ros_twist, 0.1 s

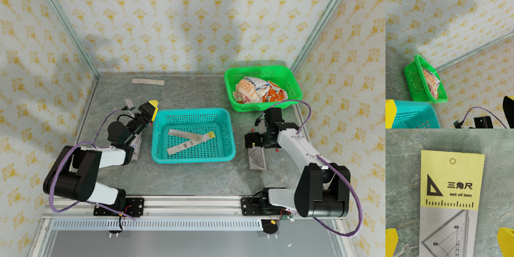R 261 -304 62, 26 1 -96, 2 -100 0, 92. L 353 153 222, 76 -63 17, -36 -19 91, 92. Camera -112 3 855, 50 -1 -87, 0 -100 0

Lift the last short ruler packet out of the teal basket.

right_twist: {linear: {x: 0.018, y: 0.079, z: 0.118}, angular: {x: 0.13, y: 0.02, z: 0.67}}
right_gripper: {position: 0.092}
left_twist: {linear: {x: 0.000, y: 0.000, z: 0.000}, angular: {x: 0.00, y: 0.00, z: 0.00}}
left_gripper: {position: 0.092}
